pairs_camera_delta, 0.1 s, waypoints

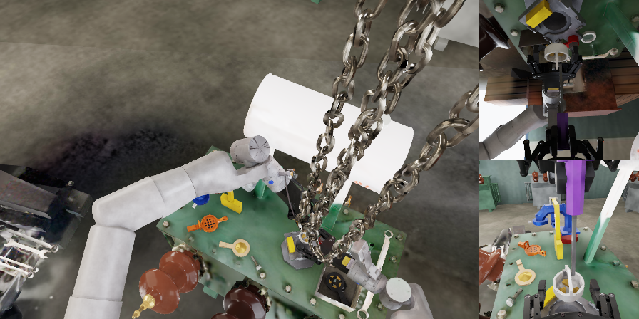R 200 232 989, -78 -45 44, 62 -67 41, 59. L 188 152 884, 64 68 35, 54 -73 42, 14. Camera 1107, 0 -52 -86

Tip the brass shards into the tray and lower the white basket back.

R: position x=-4 y=-4 z=+2 rotation rx=-0.1 ry=+0.3 rz=+0.2 grip=+1 | L: position x=+0 y=+0 z=+1 rotation rx=+0.1 ry=+0.0 rz=+0.0 grip=-13
